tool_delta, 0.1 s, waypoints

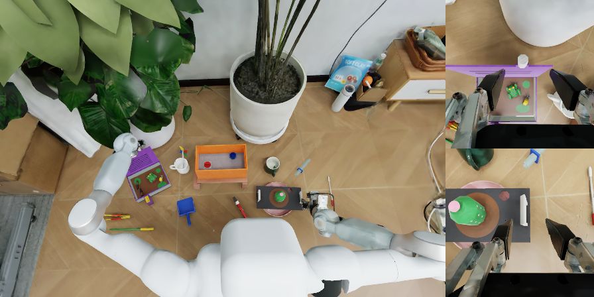R 424 1317 295, 2 86 50, 100 0 -5, 44. L -486 1202 559, -19 90 38, 88 -1 47, 59. Camera 1506, -2 91 41, 100 2 0

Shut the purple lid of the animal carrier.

R500500500500500499501 L498496535501499501488
